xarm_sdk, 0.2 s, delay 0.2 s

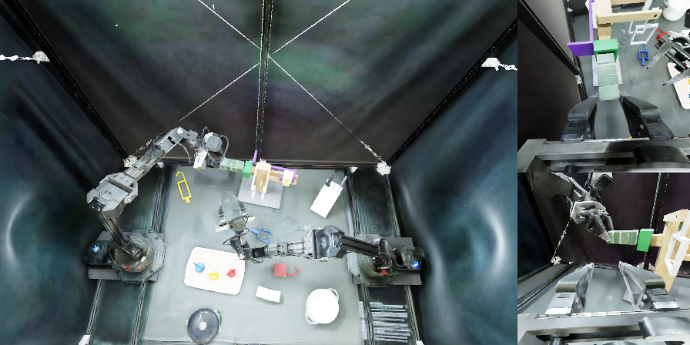R 194 117 160, 93 34 12, 35 -93 -6, 48. L 335 143 190, -15 -68 -72, -97 23 -1, 37. Camera -205 21 1227, 44 -2 -90, 1 -100 3
right.set_servo_cartesian([193.9, 116.9, 159.6, -27.4, -82.3, -132.3])
right.set_gripper_position(656)
left.set_servo_cartesian([335.5, 143.0, 190.1, -179.3, -44.2, -103.6])
left.set_gripper_position(502)

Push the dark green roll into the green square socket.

right.set_servo_cartesian([193.9, 116.8, 159.4, -26.9, -82.4, -132.8])
right.set_gripper_position(653)
left.set_servo_cartesian([333.5, 140.4, 184.8, -180.1, -43.9, -103.5])
left.set_gripper_position(470)
